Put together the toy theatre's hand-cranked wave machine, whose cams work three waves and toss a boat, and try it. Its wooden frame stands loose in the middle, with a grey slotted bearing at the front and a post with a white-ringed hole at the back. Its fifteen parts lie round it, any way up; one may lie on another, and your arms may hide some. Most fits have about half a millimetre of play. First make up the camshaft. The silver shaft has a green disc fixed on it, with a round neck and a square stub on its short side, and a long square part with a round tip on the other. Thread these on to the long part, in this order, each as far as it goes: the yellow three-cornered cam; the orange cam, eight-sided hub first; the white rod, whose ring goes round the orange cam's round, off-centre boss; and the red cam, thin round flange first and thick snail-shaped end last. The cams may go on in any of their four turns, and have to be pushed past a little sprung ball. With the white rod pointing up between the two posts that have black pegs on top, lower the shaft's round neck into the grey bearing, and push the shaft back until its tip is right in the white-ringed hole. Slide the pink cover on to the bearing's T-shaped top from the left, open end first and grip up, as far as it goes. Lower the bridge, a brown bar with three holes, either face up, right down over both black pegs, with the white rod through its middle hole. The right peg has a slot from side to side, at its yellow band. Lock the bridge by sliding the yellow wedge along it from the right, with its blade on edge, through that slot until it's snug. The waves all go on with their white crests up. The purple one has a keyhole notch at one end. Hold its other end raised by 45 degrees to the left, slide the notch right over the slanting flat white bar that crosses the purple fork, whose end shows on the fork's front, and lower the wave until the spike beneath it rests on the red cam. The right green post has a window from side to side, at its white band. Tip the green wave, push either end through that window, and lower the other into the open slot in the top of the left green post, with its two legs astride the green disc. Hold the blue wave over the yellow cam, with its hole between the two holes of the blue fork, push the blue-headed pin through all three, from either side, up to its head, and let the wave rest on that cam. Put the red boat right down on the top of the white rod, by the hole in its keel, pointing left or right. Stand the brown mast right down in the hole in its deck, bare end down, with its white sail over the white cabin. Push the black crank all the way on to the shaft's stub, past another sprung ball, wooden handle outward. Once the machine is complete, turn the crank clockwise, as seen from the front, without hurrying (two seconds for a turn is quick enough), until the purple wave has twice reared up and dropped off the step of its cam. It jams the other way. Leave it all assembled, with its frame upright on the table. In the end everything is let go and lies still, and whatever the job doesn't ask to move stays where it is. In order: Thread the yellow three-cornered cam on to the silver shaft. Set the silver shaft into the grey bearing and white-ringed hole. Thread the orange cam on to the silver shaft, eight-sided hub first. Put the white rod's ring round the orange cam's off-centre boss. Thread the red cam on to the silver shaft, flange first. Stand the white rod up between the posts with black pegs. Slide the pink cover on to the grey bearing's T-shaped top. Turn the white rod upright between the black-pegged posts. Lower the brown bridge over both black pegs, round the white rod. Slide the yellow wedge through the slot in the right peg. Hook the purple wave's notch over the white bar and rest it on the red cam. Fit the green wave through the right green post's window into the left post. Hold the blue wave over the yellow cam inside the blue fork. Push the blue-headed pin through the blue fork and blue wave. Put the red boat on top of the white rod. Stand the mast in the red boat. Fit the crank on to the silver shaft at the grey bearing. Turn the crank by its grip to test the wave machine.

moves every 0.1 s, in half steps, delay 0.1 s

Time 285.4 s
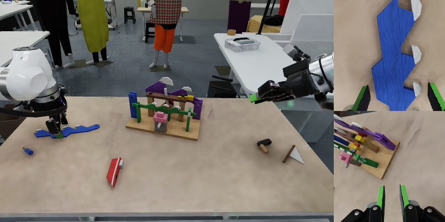C537 R575585380446570547584546528026e659530244 L395638392500600500481500598083e393508292

hold
L500500500500500500460
L500498500500500500460
L500498500500500500460
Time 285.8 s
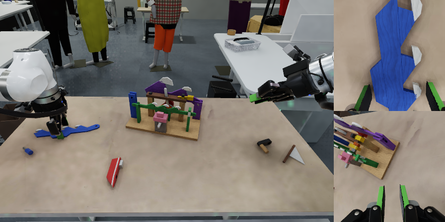C537 R575585380446570547584546528026e659530244 L395639392500600500481500598075e393508293

L498498500500500500460
L500500500500500500460
L500500500500500500460
L500500500500500500460
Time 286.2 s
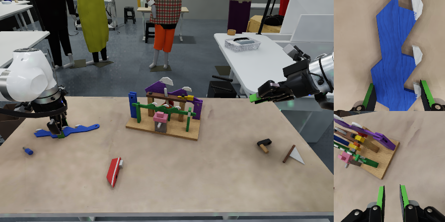C537 R575585380446570547584546528026e659530245 L395639392500600500481500598065e393508292

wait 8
R480490501509492490500 L500470498
R462482500519482483500 L500442498
R450478501521478479500 L512430495498516498490
R454484506521480479500 L526446491494532494490
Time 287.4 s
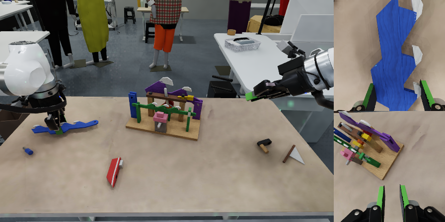C537 R570582379447570549584536539026e658528246 L395631392499600500483499599065e396507289

R456480506521480479500 L536464492493536490490
R454480504521480479500 L534466494495536490490
R454482504521478477500 L541462490496538494490
R454480506521478477500 L543464488498538494490
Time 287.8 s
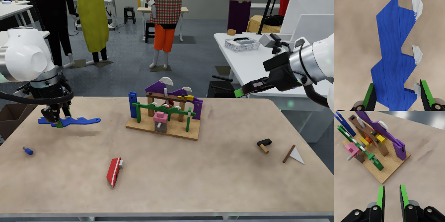C537 R559577379450570552580513559026e655524251 L403622391505600496514503599065e402506285

R452482506521480479500 L541466490498536494490
R454480504519480479500 L539466490500536494490
R454482504519480477500 L539466490500538496490
R454480504519478477500 L541464488500538496490
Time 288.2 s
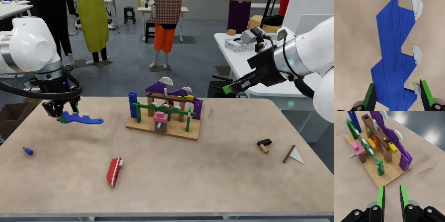C537 R550574379452569554571494570026e651520255 L411615389507600494538503593065e405505281

R454480506519480477500 L541464490500538496490
R454480504519480477500 L538466492502536496490
R454480504519480475500 L539466490502536496490
R452482504519478475500 L539466488502538496490
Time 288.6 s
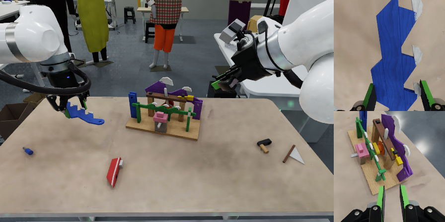C537 R539569380455569557554470579026e646515259 L421607387508600494565500576065e409505277

R454480506519478475500 L539466490502538496490
R454482504517480477500 L539466490500536496490
R452482504517480475500 L539466490500536496490
R452480504517480475500 L539464490500538494490
